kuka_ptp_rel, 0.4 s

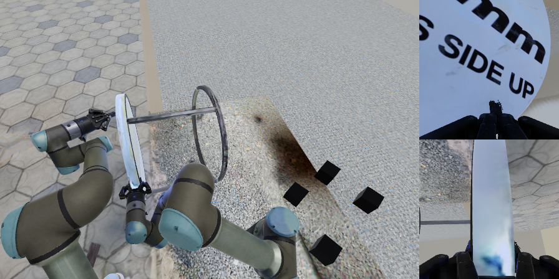R joints 134 -43 108 -211 -143 36, 535 155 404, 91 -22 -35, 27 95 12, 47. L joints 88 -45 71 -172 -153 54, 804 112 613, 35 -90 -26, 90 24 36, 1. Camera -69 118 1321, 53 -34 -77, -54 -84 0

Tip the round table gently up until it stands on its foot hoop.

R: GRIP(44.8)
L: PTP_REL {A1 -0.15, A2 -0.01, A3 0.15, A4 -0.33, A5 0.12, A6 -0.19}
L: GRIP(0.4)
